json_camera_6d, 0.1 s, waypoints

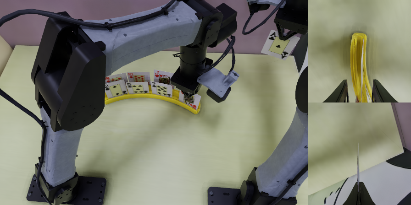R 306 -159 510, 16 42 89, 50 -81 29, 1. L 100 -34 594, 11 50 86, -54 76 -36, 27. Camera 611, -4 -46 -89
{"right": {"position": [0.306, -0.159, 0.510], "rotation": [-0.850, -0.401, 0.343, 0.502, -0.814, 0.293], "gripper": 0.001}, "left": {"position": [0.100, -0.034, 0.594], "rotation": [0.832, 0.426, -0.357, -0.543, 0.756, -0.364], "gripper": 0.027}}

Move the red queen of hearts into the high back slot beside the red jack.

{"right": {"position": [0.305, -0.159, 0.509], "rotation": [-0.850, -0.397, 0.347, 0.500, -0.815, 0.293], "gripper": 0.000}, "left": {"position": [0.095, -0.030, 0.601], "rotation": [0.843, 0.417, -0.340, -0.529, 0.754, -0.388], "gripper": 0.028}}
